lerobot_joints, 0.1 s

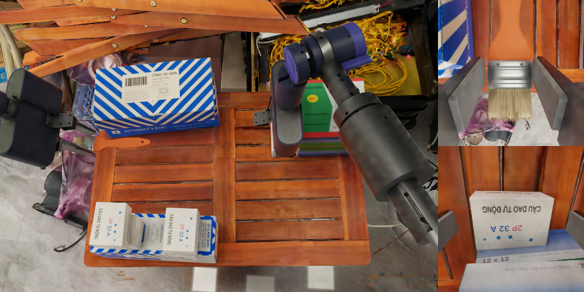R joints 154 -90 -118 -17 26 74 -72, 635 -139 61, 9 1 -100, 99 9 9, 90. L joints 54 79 -72 -68 -44 84 56, 564 248 132, 4 -46 -89, -100 -10 0, 36. Camera 270 -94 884, 37 9 -93, 8 -99 -7
{"right_j1.pos": 154.5, "right_j2.pos": -89.7, "right_j3.pos": -118.3, "right_j4.pos": -17.2, "right_j5.pos": 26.2, "right_j6.pos": 73.9, "right_j7.pos": -71.7, "right_grip.pos": 100, "left_j1.pos": 53.8, "left_j2.pos": 79.3, "left_j3.pos": -72.4, "left_j4.pos": -67.6, "left_j5.pos": -43.6, "left_j6.pos": 84.0, "left_j7.pos": 56.2, "left_grip.pos": 40}

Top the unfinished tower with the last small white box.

{"right_j1.pos": 154.6, "right_j2.pos": -89.9, "right_j3.pos": -118.4, "right_j4.pos": -16.2, "right_j5.pos": 26.3, "right_j6.pos": 72.9, "right_j7.pos": -72.0, "right_grip.pos": 100, "left_j1.pos": 53.8, "left_j2.pos": 79.3, "left_j3.pos": -72.4, "left_j4.pos": -67.6, "left_j5.pos": -43.6, "left_j6.pos": 84.0, "left_j7.pos": 56.2, "left_grip.pos": 0}
